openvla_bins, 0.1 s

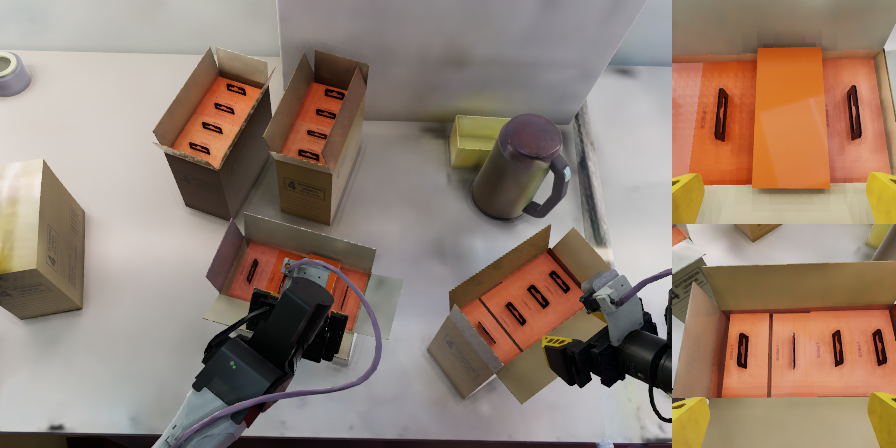R 326 141 746, -42 -18 89, 83 -47 30, 83. L -50 128 818, 14 -20 97, 96 27 -8, 84. Camera 1022, 3 -48 -87

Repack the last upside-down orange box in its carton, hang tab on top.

128 128 128 128 128 128 227 127 132 133 127 127 128 226
